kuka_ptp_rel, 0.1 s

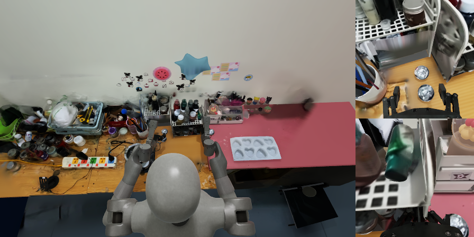R joints 11 10 -16 -96 24 43 -20, 587 -157 81, 87 5 -50, 5 -100 0, 3. L joints -12 22 23 -117 -51 59 36, 509 140 129, 79 -16 -59, -20 -98 0, 70. Camera -87 -15 1191, 56 2 -83, 0 -100 -3

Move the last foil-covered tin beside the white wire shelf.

R: PTP_REL {A1 1.56, A2 -0.26, A3 -0.15, A4 1.94, A5 -0.03, A6 -0.31, A7 0.29}
R: GRIP(0.0)
L: PTP_REL {A1 0.00, A2 -0.05, A3 -0.01, A4 0.02, A5 0.03, A6 -0.01, A7 0.00}
L: GRIP(70.4)
